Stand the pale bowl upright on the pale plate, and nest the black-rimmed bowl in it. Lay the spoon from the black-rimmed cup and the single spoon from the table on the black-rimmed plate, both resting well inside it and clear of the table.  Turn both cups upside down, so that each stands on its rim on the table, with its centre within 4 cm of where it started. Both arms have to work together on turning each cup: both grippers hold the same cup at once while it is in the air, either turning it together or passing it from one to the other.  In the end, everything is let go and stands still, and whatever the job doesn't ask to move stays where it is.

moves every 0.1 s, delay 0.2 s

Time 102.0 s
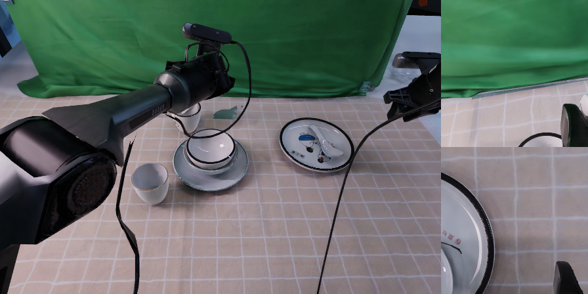C548 R607604369500594533600501497030 L490590389487553584597525500006

L495487501
L496489501
L496491500
L496491500
L496491500
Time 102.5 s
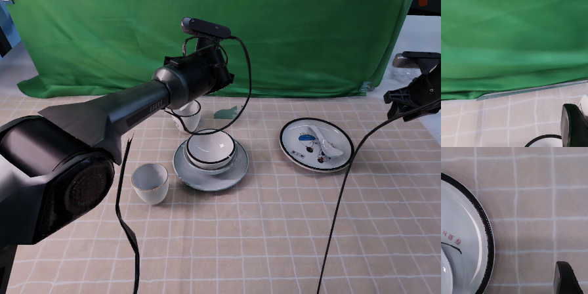C548 R607604369501594533600501497030 L489588389486553584597526500006

L496491500
L496491501
L496492501
L497493501
L498494500
L498494500
L498494500
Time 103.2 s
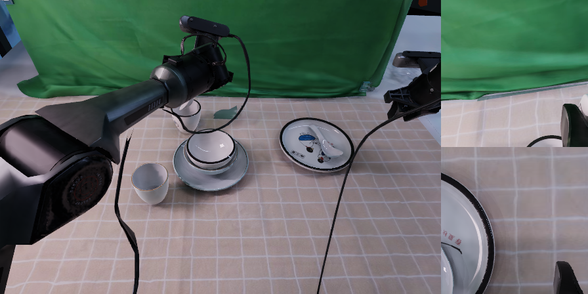C548 R607604369501594534600501497030 L488588389486553584597525500006

L498494500
L498495500
L498495500
L498495500
L498495500
L498496500
L498496500
L499497500
L499498500
hold
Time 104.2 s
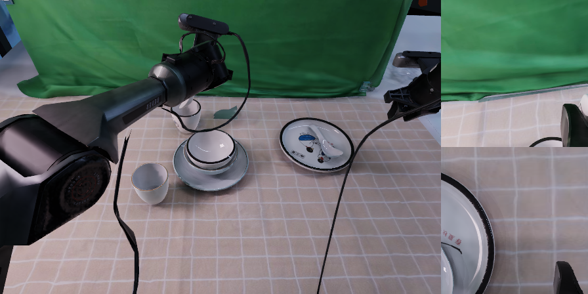C548 R607604369501594534600501497030 L488587389486552584597524501006

hold
L499498500
L499498500
hold
hold
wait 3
